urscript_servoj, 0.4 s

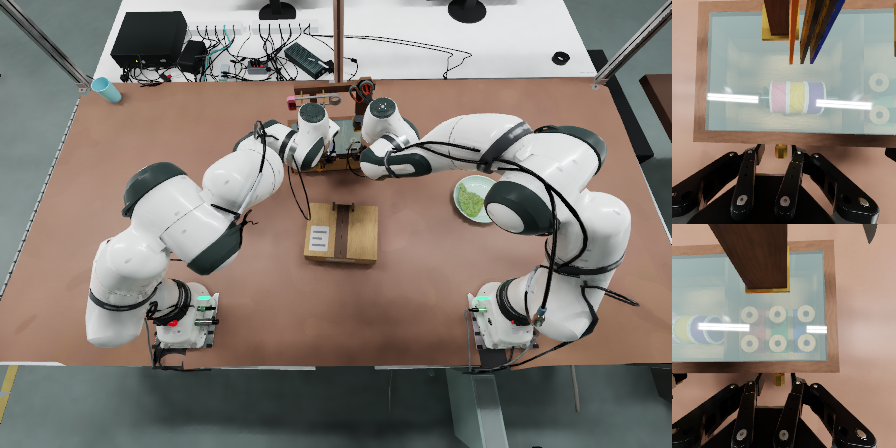R joints 53 30 -13 -109 1 147 37, 520 -101 78, 19 1 -98, 6 -100 0, 44. L joints 98 -41 -139 -105 -28 140 -32, 508 89 71, 18 3 -98, 7 -100 -2, 45. Camera -110 8 1027, 37 1 -93, 0 -100 -1
servoj([0.9214, 0.5255, -0.2327, -1.9062, 0.0232, 2.5710, 0.6531]) # right
rq_move(127) # right
servoj([1.7120, -0.7132, -2.4185, -1.8396, -0.4833, 2.4451, -0.5566]) # left
rq_move(126) # left

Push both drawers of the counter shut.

servoj([0.9824, 0.4681, -0.2562, -1.9993, -0.0204, 2.6086, 0.7147]) # right
rq_move(82) # right
servoj([1.5899, -0.6112, -2.3408, -1.9566, -0.4570, 2.4736, -0.5783]) # left
rq_move(111) # left
